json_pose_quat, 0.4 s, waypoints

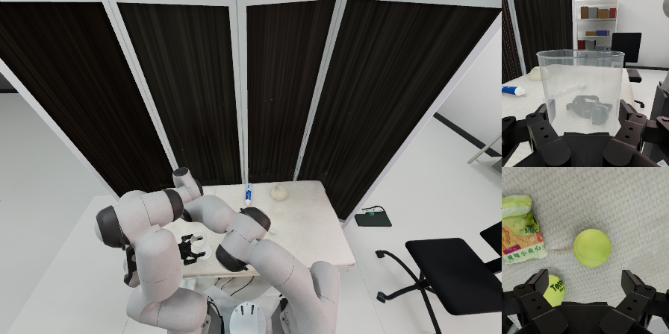R 519 326 117, 4 8 -100, -90 43 0, 85. L 276 214 144, 29 -95 -12, -95 -30 0, 71. Camera -122 -7 1097, 71 -3 -71, -3 -100 1
{"right": {"position": [0.519, 0.326, 0.117], "rotation": [0.037, -0.531, 0.846, 0.022], "gripper": 0.085}, "left": {"position": [0.276, 0.214, 0.144], "rotation": [0.393, 0.602, -0.444, 0.535], "gripper": 0.071}}

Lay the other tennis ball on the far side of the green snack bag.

{"right": {"position": [0.503, 0.320, 0.123], "rotation": [0.000, -0.516, 0.857, -0.003]}, "left": {"gripper": 0.031}}
